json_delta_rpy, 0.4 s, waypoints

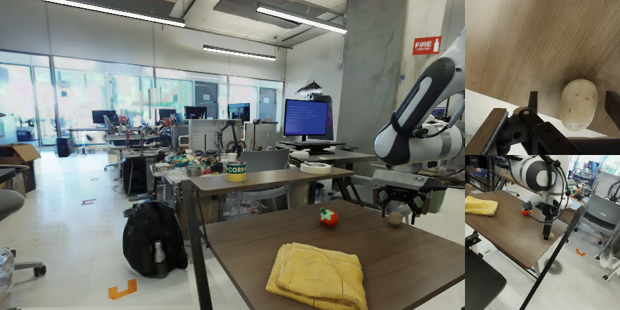R 656 -221 26, 5 -15 -99, 91 42 -2, 70. Camera 246 542 332, 90 -40 -16, -41 -91 2

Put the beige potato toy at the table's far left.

{"arm": {"position": {"x": 11.5, "y": -4.6, "z": -9.2}, "rotation": {"roll": -0.7, "pitch": -1.3, "yaw": -0.5}, "grip": 0.19}}
